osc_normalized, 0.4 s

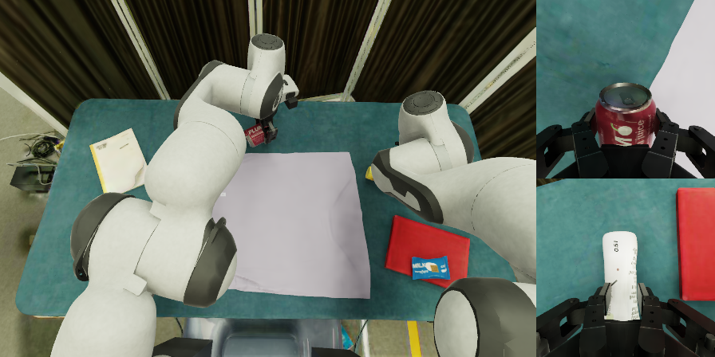R 579 -412 111, -6 -40 -91, -97 25 -5, 32. L 709 40 81, -8 3 -100, -88 -48 5, 57. Camera 231 -1 868, 38 2 -93, 7 -100 1

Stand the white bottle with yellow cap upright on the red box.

[0.041, 0.103, -0.037, -0.049, 0.055, 0.042, -1.00, 0.008, 0.000, 0.003, 0.000, 0.000, 0.000, 0.59]
